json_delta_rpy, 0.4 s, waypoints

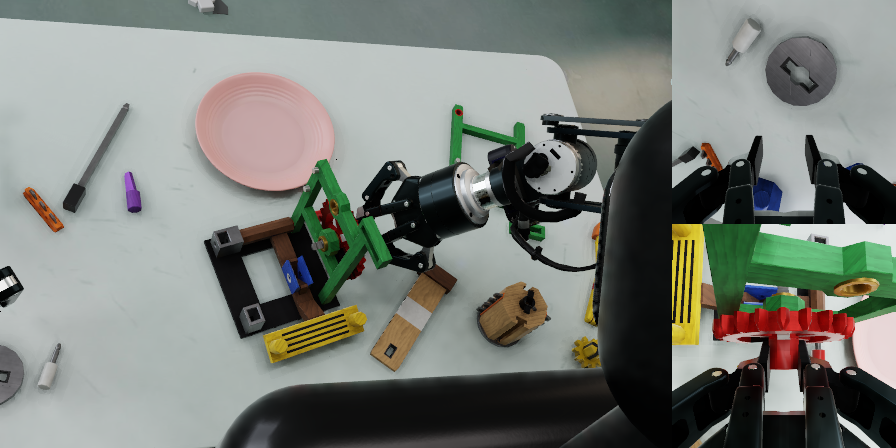R 368 -95 92, 12 55 -83, 93 24 29, 23. L 294 335 59, 30 -4 -95, -46 87 -18, 42. Camera 3 203 857, 42 -30 -85, -15 -95 27

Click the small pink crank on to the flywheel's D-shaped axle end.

{"right": {"position": {"x": 0.3, "y": -0.1, "z": 0.0}, "rotation": {"roll": 0.0, "pitch": 0.0, "yaw": 0.1}, "grip": 0.07}, "left": {"position": {"x": -23.0, "y": 53.6, "z": -2.1}, "rotation": {"roll": 3.4, "pitch": 3.0, "yaw": 17.9}, "grip": 0.49}}
